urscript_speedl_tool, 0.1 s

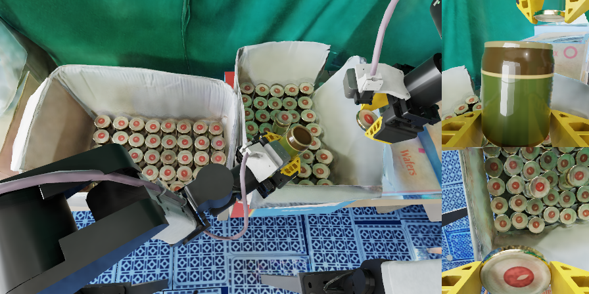R 279 352 240, -23 97 4, 12 -1 99, 48. L 142 427 213, 83 -5 56, 56 6 -83, 48. Camera 888, 3 89 46, 100 -3 0

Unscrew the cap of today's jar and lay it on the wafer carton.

speedl(in_tool([-0.089, 0.026, -0.004, -0.03, -0.06, 0.22]), a=5) # right
rq_move(247) # right
speedl(in_tool([0.000, 0.000, 0.000, 0.00, 0.00, 0.00]), a=5) # left
rq_move(245) # left
